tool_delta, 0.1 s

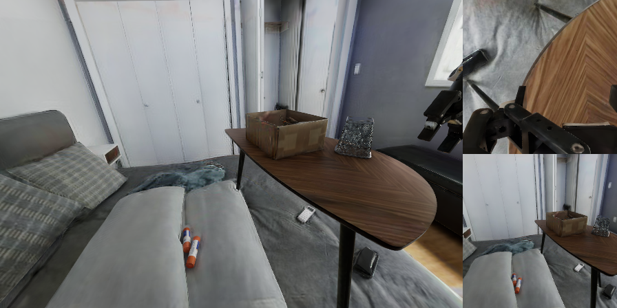R 461 175 390, -42 90 -13, -87 -44 -21, 88. Camera 257, -2 41 91, 100 4 0

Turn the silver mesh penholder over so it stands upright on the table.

R456475488466510543500
